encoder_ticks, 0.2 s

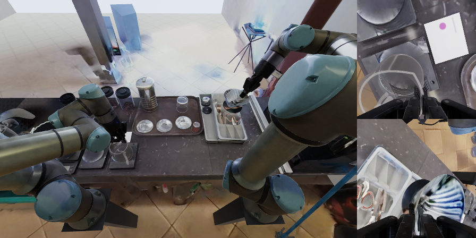R joints 65 -87 95 -71 -72 -59, 437 -350 280, -27 46 -85, -43 73 53, 6. L joints 51 -108 141 -125 -101 71, 289 261 110, -9 -15 -98, 94 -34 -3, 5. Camera -106 -4 772, 63 -3 -78, -3 -100 1
2790,1056,3128,1238,1225,1381,6,2626,824,3651,627,904,2859,5

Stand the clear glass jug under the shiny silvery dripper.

2818,1058,3132,1218,1233,1418,0,2622,815,3656,625,908,2855,35
